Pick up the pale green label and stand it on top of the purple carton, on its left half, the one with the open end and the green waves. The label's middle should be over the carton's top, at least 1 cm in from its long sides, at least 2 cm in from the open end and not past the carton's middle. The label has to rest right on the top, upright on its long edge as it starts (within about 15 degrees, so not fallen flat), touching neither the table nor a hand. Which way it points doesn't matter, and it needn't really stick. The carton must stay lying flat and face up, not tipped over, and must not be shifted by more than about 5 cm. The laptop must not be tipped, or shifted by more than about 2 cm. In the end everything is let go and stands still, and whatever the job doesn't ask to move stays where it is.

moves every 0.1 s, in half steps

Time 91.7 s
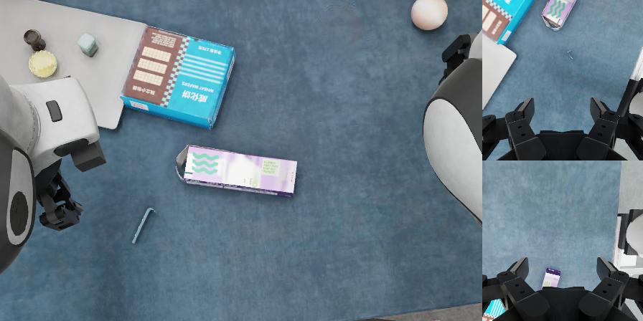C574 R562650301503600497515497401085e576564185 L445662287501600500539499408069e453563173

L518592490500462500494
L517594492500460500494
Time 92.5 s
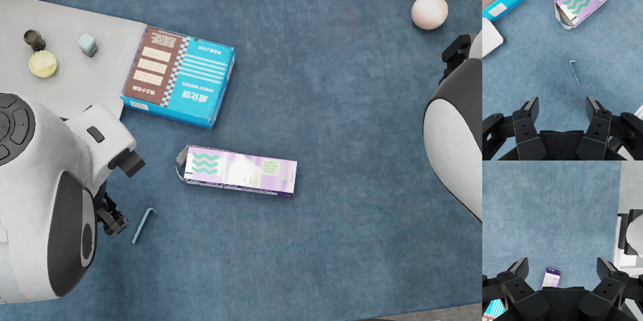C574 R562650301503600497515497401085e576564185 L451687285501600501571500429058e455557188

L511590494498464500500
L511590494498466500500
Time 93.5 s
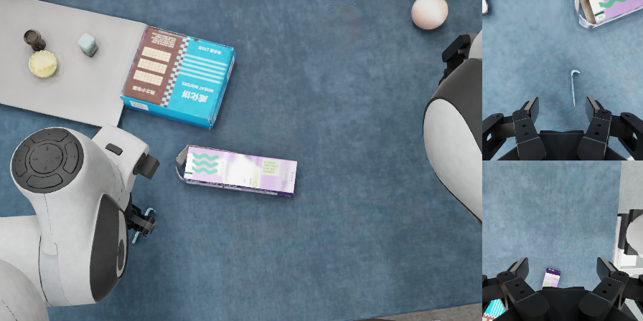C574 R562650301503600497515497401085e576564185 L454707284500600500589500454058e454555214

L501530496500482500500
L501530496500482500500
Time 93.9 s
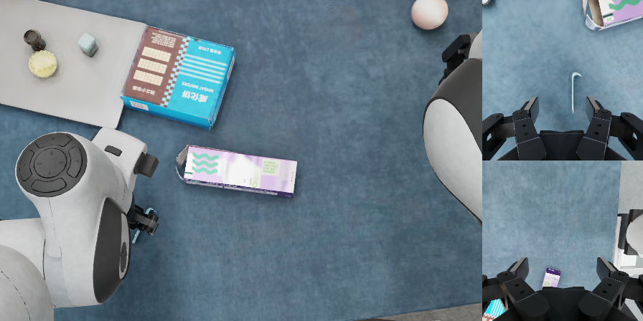C574 R562650301503600497515497401085e576564185 L455709283501600501592500461058e453556218

L499518496
L498512498
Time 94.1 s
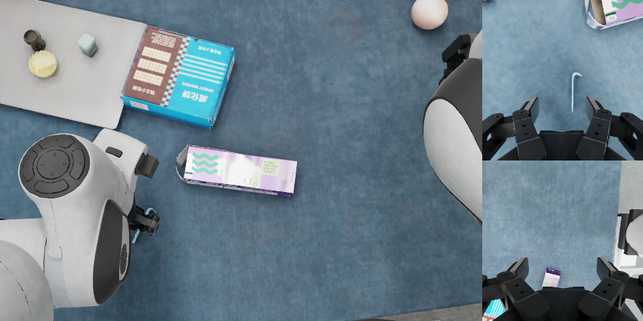C574 R562650301503600497515497401085e576564185 L455710283500600500592500462058e453556219

L498508500
L498508500
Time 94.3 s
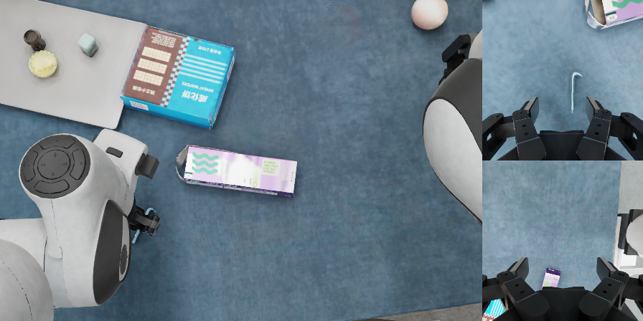C574 R562650301503600497515497401085e576564185 L455710283500600500593500462058e453556220

L498508500
L498508498
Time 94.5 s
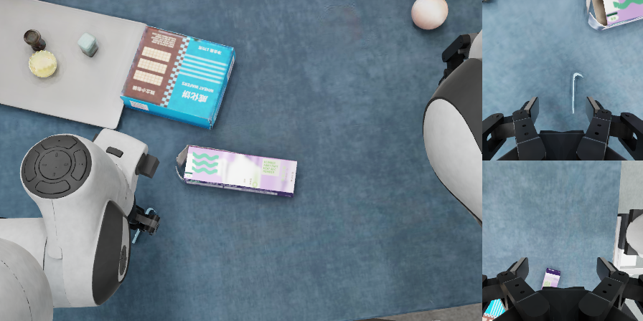C574 R562650301503600497515497401085e576564185 L455710283500600501593500462058e453556220

L498506498
L500504498
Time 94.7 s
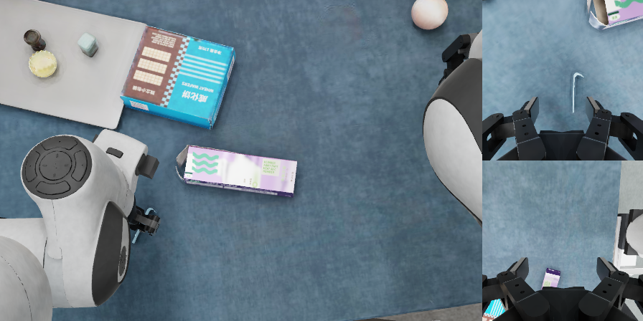C574 R562650301503600497515497401085e576564185 L454711283500600500593500463058e452556221

hold
hold
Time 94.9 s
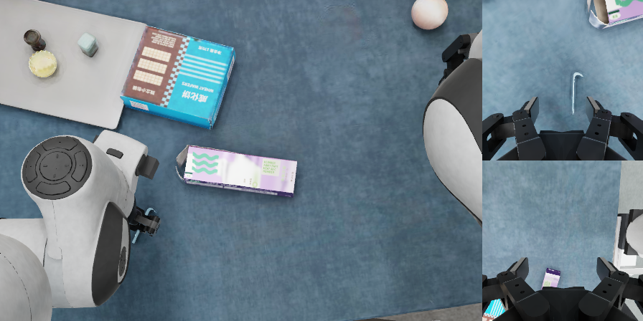C574 R562650301503600497515497401085e576564185 L455712283500600500593500463058e452556221

hold
hold
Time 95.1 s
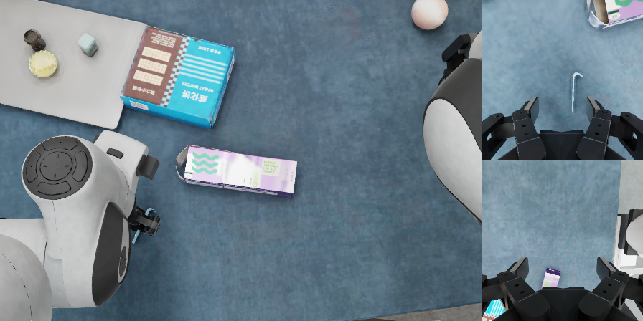C574 R562650301503600497515497401085e576564185 L455712283500600500593500463058e452556221

L508510497500500500489
L517520494500500500489
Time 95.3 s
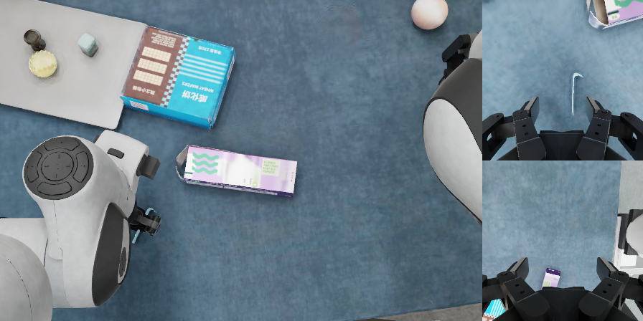C574 R562650301503600497515497401085e576564185 L455712283499600501593501462052e452556222

L517522492500500500490
L516528490498500498493
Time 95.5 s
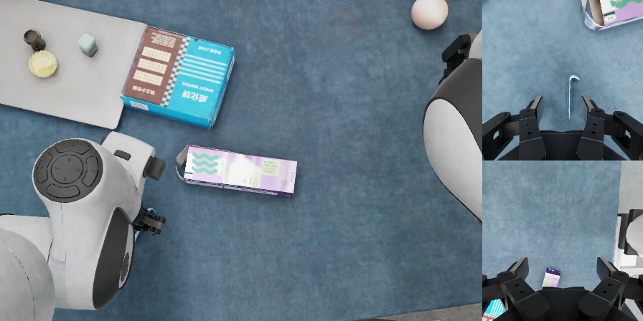C574 R562650301503600497515497401085e576564185 L457713283499600501593501462047e452557224

L510528489498500498494
L507526491498500498493
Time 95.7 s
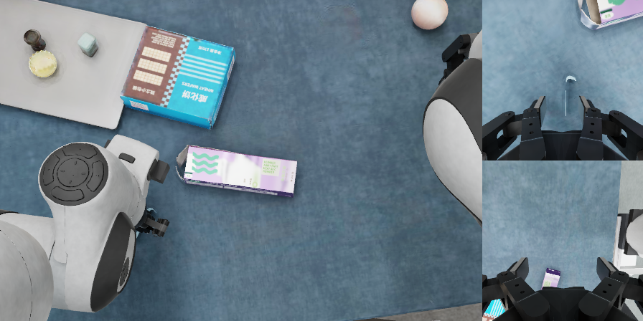C574 R562650301503600497515497401085e576564185 L458715282499600501592501462041e450557227

L505524493
L503518494
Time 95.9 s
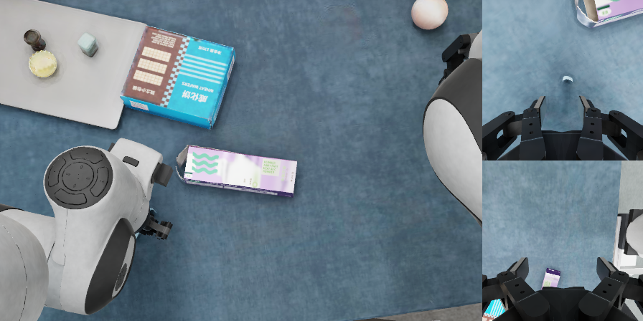C574 R562650301503600497515497401085e576564185 L459717282500600501592500462041e449558229

L498518498
L496518499
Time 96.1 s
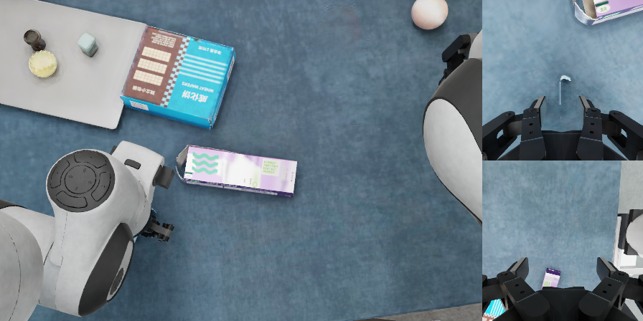C574 R562650301503600497515497401085e576564185 L459718281500600501592500462041e448558231

L496518501
L499514504
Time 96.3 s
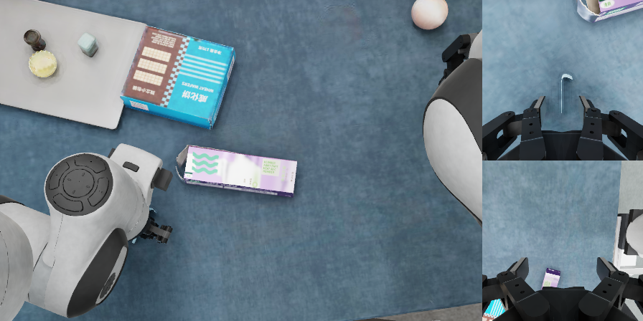C574 R562650301503600497515497401085e576564185 L458718281500600501592500462041e447559232

L501510506
L503504508
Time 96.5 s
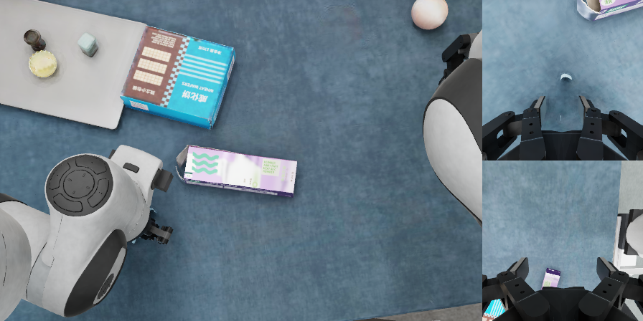C574 R562650301503600497515497401085e576564185 L459720280501600500593500462041e446559234

L501502508
L499500508
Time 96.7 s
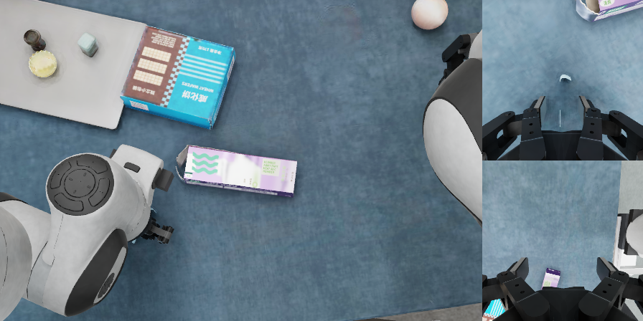C574 R562650301503600497515497401085e576564185 L459720281501600500593500462041e446559234

L497500508
L497500506
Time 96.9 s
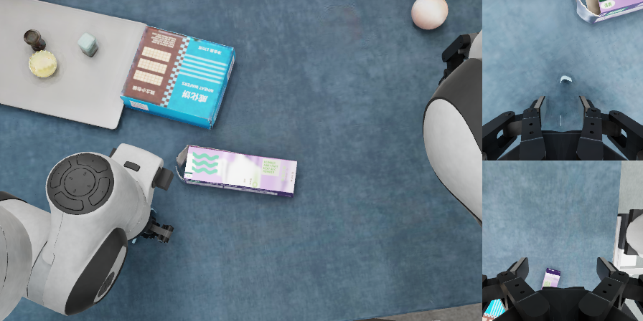C574 R562650301503600497515497401085e576564185 L459719281501600501593500462041e446559234

L497502504
hold
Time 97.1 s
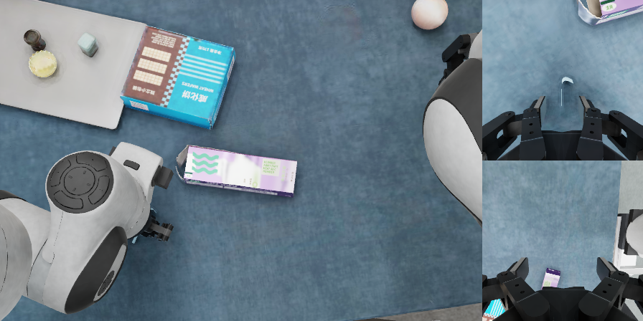C574 R562650301503600497515497401085e576564185 L459719282500600501593500462041e446559234

hold
hold
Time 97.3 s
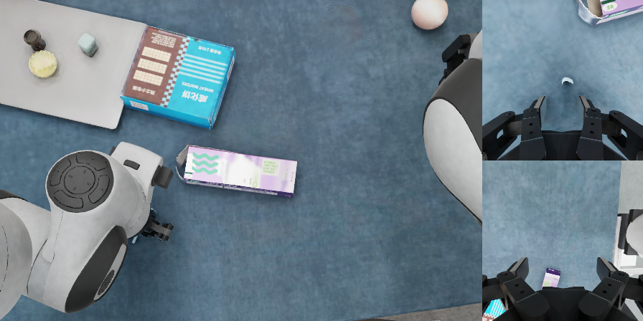C574 R562650301503600497515497401085e576564185 L459720282501600501593500462041e446560235

hold
hold
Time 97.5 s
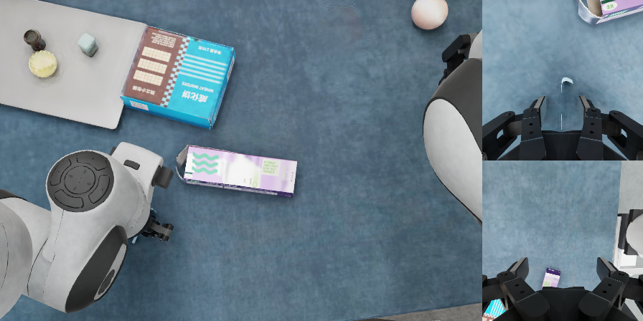C574 R562650301503600497515497401085e576564185 L459720282501600500593500462041e446560235

hold
L498498500500500502460
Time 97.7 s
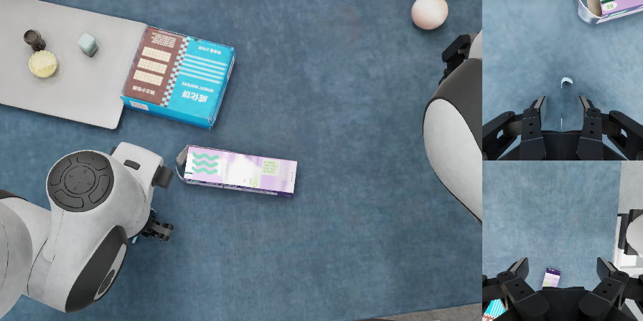C574 R562650301503600497515497401085e576564185 L459720282501600500593500462040e446560235

L498498500500500502460
L498498500500500502460
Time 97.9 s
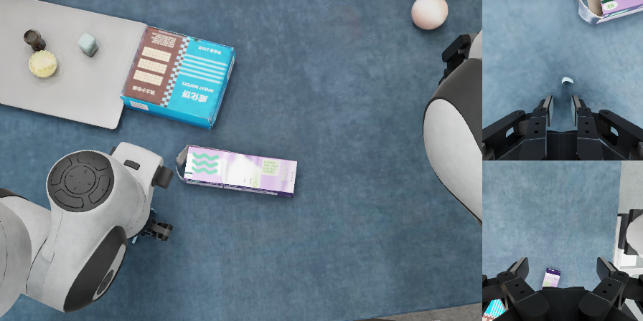C574 R562650301503600497515497401085e576564185 L459720282500600500593500462017e446560235

L500498500500500500476
L500498500500500500491
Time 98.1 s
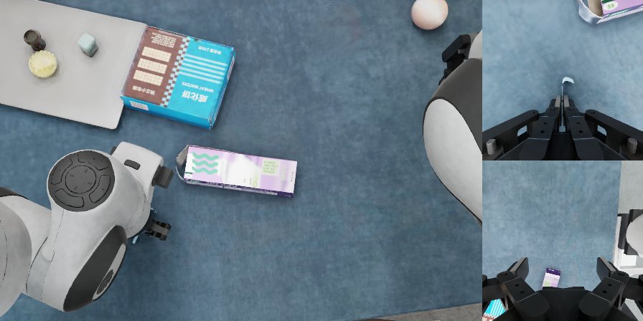C574 R562650301503600497515497401085e576564185 L459720282500600500593500462002e446560235

hold
hold
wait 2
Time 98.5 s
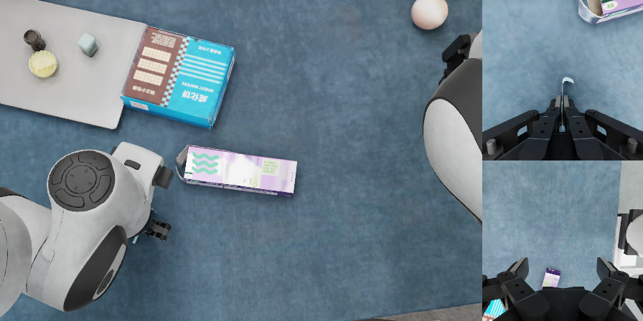C574 R562650301503600497515497401085e576564185 L459720282500600500593500462001e446560235

hold
hold
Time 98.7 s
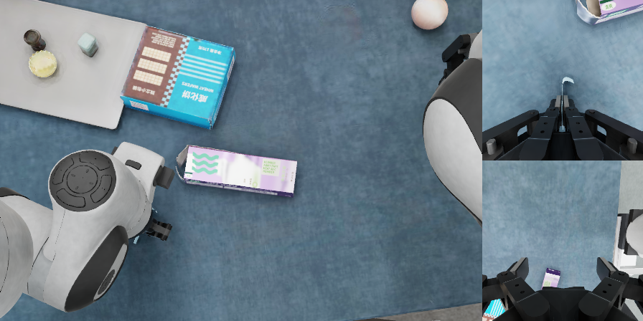C574 R562650301503600497515497401085e576564185 L459720281500600500593500462001e446560235

hold
L496484501500504500499
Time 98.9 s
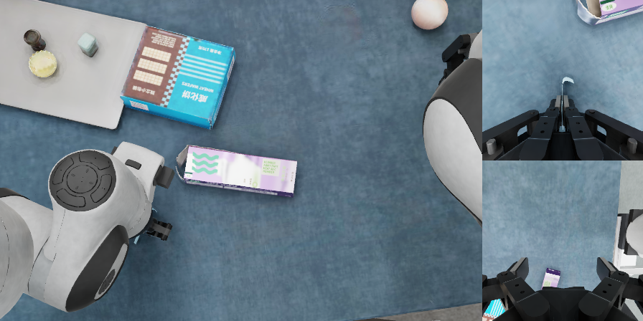C574 R562650301503600497515497401085e576564185 L459720282501600500593499463001e446560235

L498470502500506500499
L505442507502522502499
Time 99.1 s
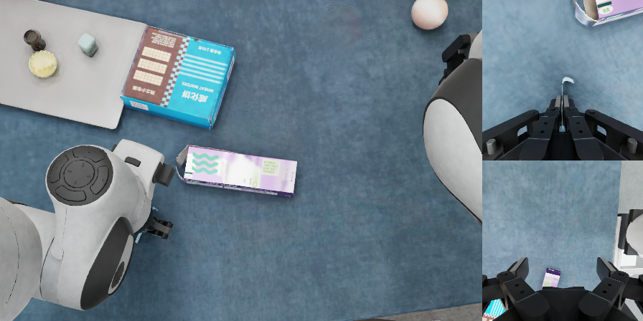C574 R562650301503600497515497401085e576564185 L460719282502600499592497461001e448559233

L508418511503538505499
L523412526505548507499
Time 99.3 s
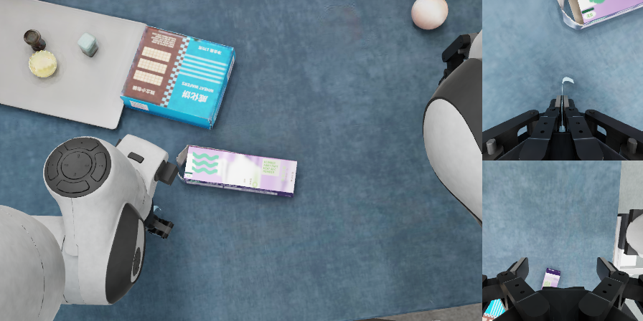C574 R562650301503600497515497401085e576564185 L461715282503600497588496453001e452557226

L535414539507550507499
L553436552507550505499
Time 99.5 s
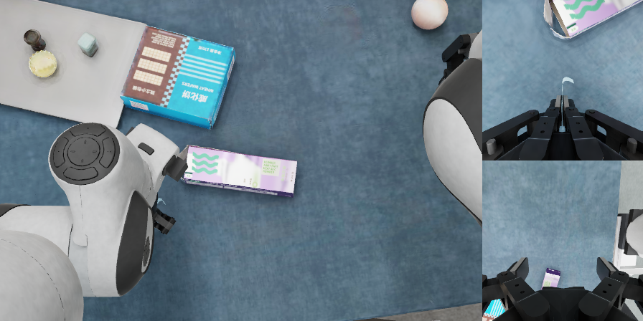C574 R562650301503600497515497401085e576564185 L464708286501600499581499442001e456556219

L567460556504552501499
L574482559502552500499
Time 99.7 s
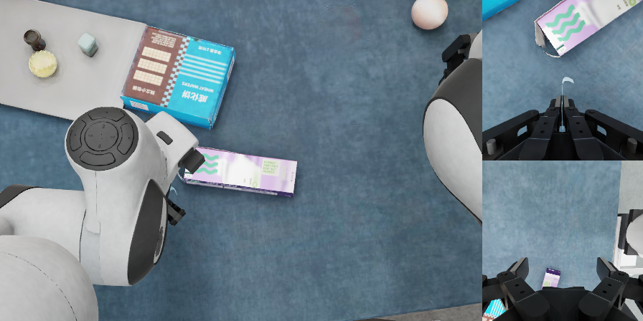C574 R562650301503600497515497401085e576564185 L468704290500600501573501432001e457556216

L576498560500554500499
L578508562498554500499
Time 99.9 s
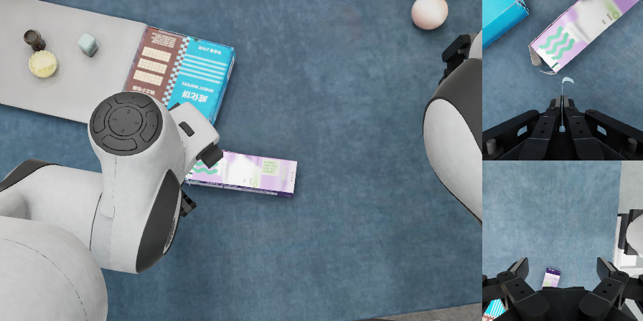C574 R562650301503600497515497401085e576564185 L473703294499600502563502423001e457556218

L578514560496550497499
L560516547494538497499
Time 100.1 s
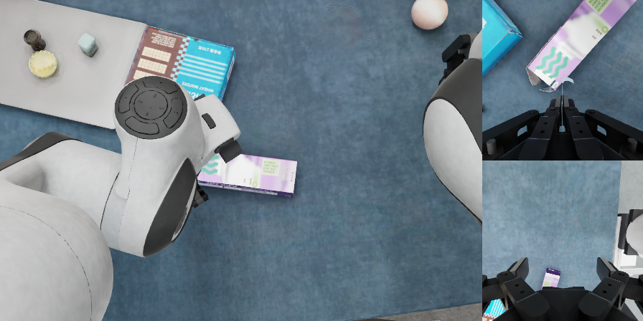C574 R562650301503600497515497401085e576564185 L479703298499600502554502416001e456557223

L551522542495532495499
L543524537496530497499
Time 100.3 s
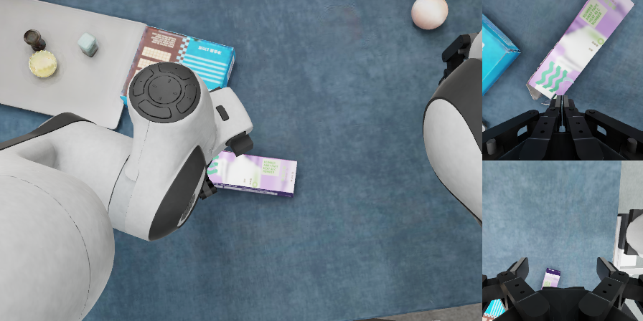C574 R562650301503600497515497401085e576564185 L482703301500600501547501412001e454558227

L538524532498528500499
L534524529498526500499
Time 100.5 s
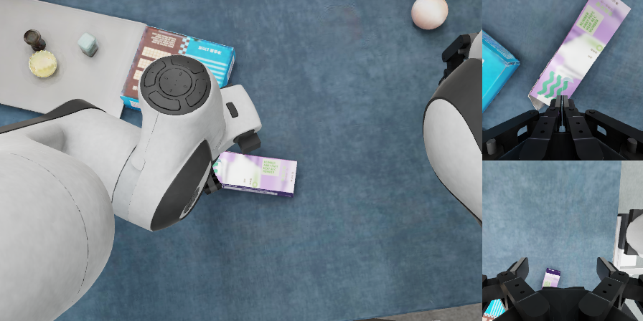C574 R562650301503600497515497401085e576564185 L485704303500600501541501409001e453558231

L527520522498518500499
L520524517498516500499
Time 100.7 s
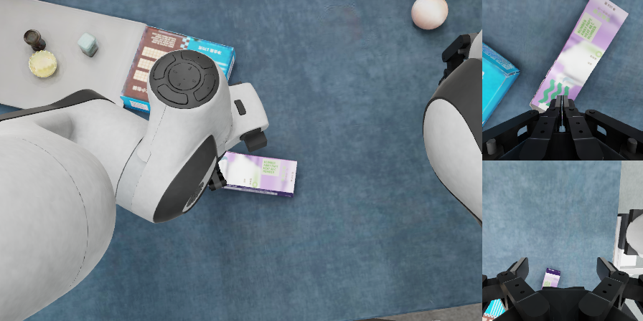C574 R562650301503600497515497401085e576564185 L487705305500600500537500407001e452559234

L512526512500514500499
L507528509500514500499
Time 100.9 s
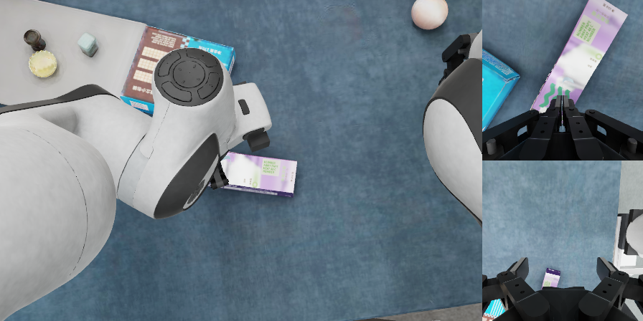C574 R562650301503600497515497401085e576564185 L487706305500600500534500406001e452560235

L507530509500514500499
L508532511500514500499
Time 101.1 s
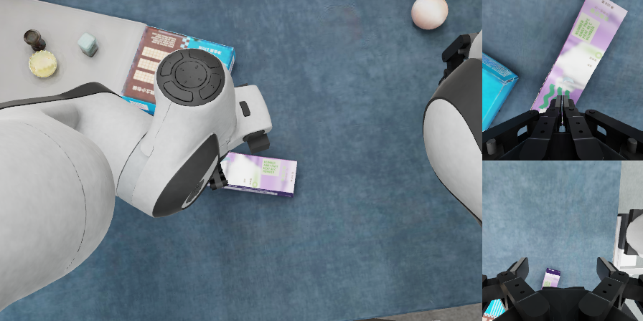C574 R562650301503600497515497401085e576564185 L487707305500600500532500405001e451560237

L510530512500514500499
L510524512502510498499
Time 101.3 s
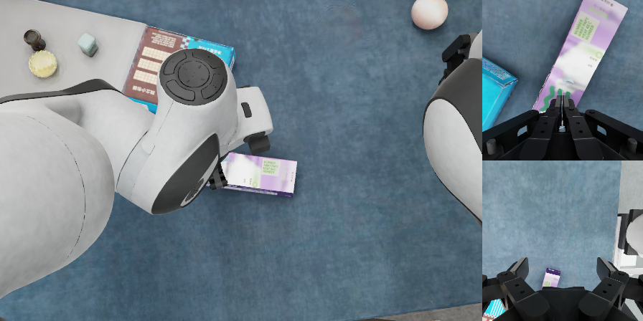C574 R562650301503600497515497401085e576564185 L488708305500600499529499404001e451561239

L509520509502506498499
L507516509
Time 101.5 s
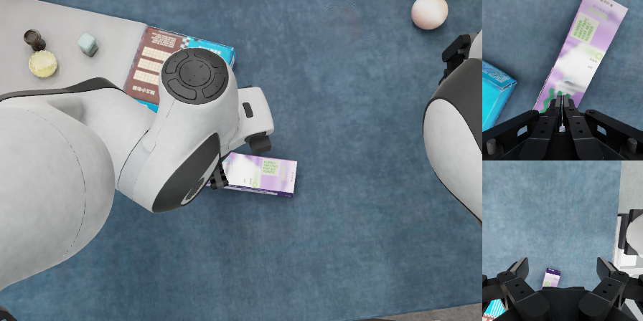C574 R562650301503600497515497401085e576564185 L488709305500600499529499404001e451561240

L505514509
L505512509
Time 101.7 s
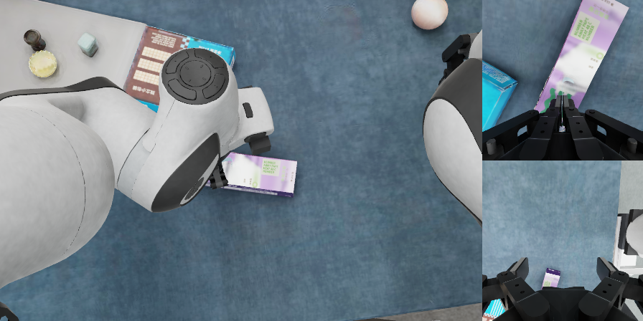C574 R562650301503600497515497401085e576564185 L488709306500600499528499404001e451562240

L505512507
L506510503
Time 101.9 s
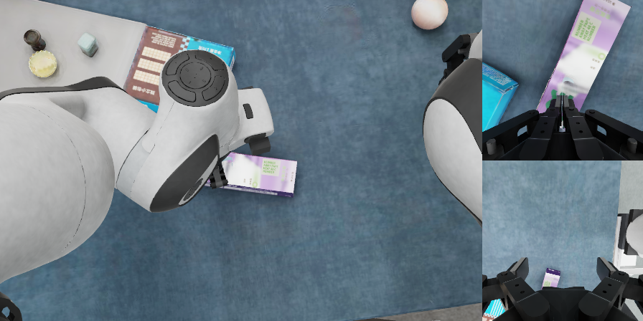C574 R562650301503600497515497401085e576564185 L488710306500600500527500404001e450562241

L506506503
hold
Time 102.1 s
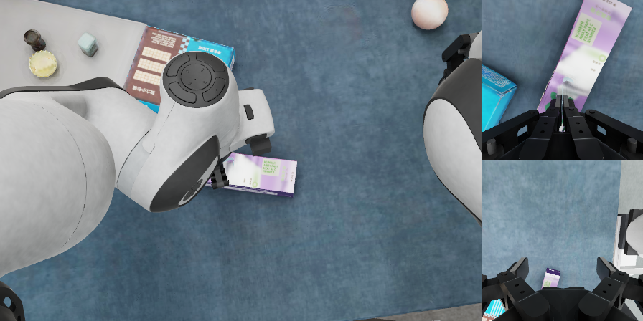C574 R562650301503600497515497401085e576564185 L489711306500600500527500404001e450563242

hold
L498496500
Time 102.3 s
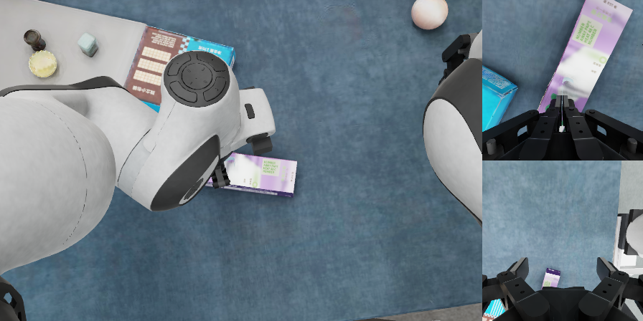C574 R562650301503600497515497401085e576564185 L489711307501600500527500404001e450563242

L498496500
L496496497
L496496497
L496496497
L496496497
L496496497
L496496497
L496496497
L496496497
L496496497
L496498497
L496498497
L499498496
L499500496
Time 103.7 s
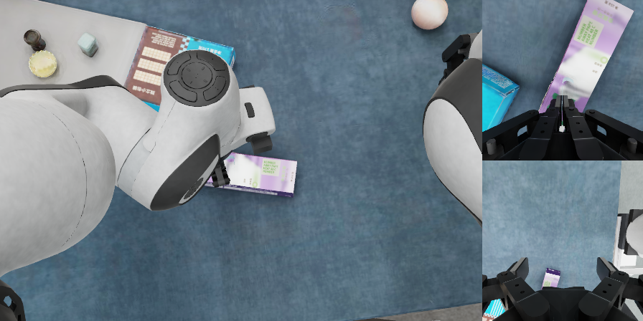C574 R562650301503600497515497401085e576564185 L489710307500600500527500404001e450563242

L499500496
hold
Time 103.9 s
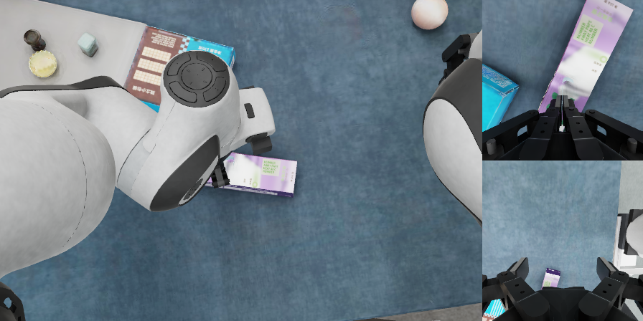C574 R562650301503600497515497401085e576564185 L489710307500600500527500404001e450562242

hold
hold
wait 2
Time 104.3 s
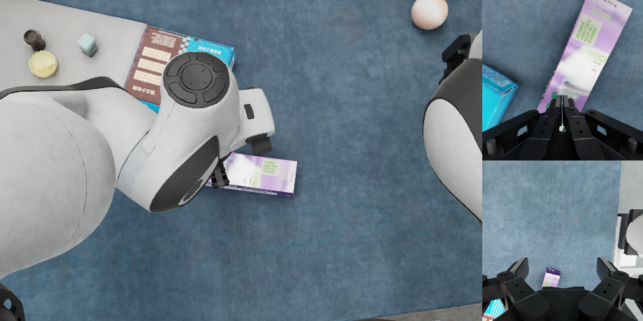C574 R562650301503600497515497401085e576564185 L489711307500600500527500404001e450562242

L500500500500500500530
L500500500500500500530
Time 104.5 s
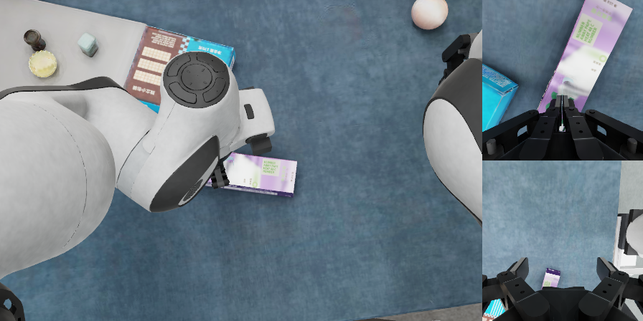C574 R562650301503600497515497401085e576564185 L489711307500600500527500404008e450562242

L500500500500500500530
L500500500500500500517
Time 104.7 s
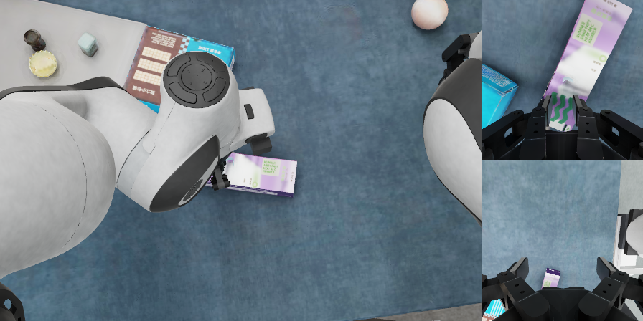C574 R562650301503600497515497401085e576564185 L489711307500600500527500404027e450562242

L500500500500500500505
hold
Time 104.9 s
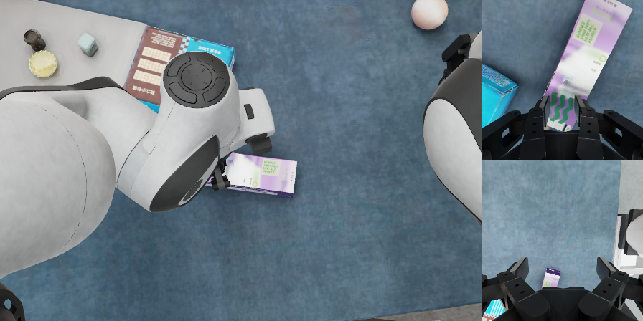C574 R562650301503600497515497401085e576564185 L489711307500600500527500404032e450562242

hold
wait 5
L500478500500500500511
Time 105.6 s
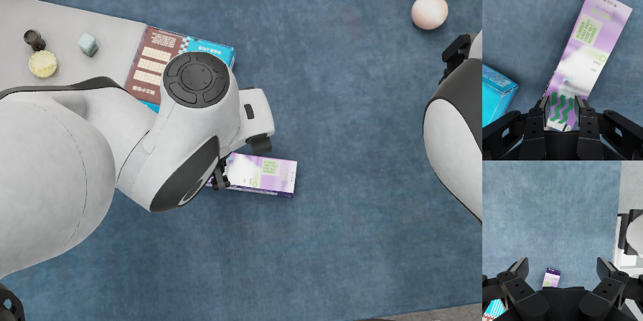C574 R562650301503600497515497401085e576564185 L489711307500600500527500404032e450562242

L500458500500500500511
L498422500500500500523
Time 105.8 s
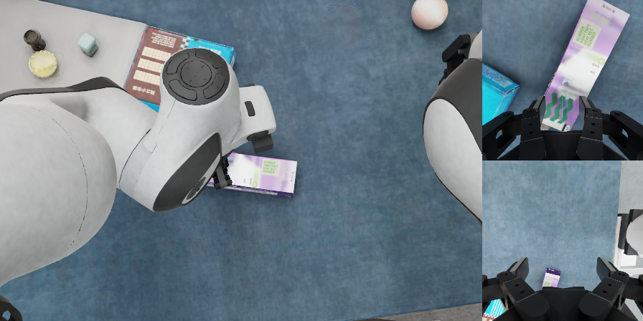C574 R562650301503600497515497401085e576564185 L490708307501600500529500404043e451561239

L494396499500502502513
L490386499501504504540
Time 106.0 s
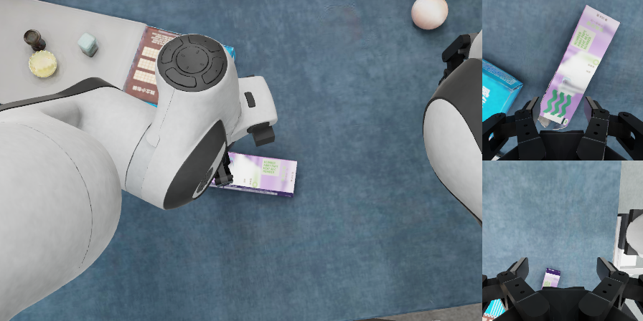C574 R562650301503600497515497401085e576564185 L490701307502600499529499404055e453559232

L490386499501504504530
L492420497502504502529
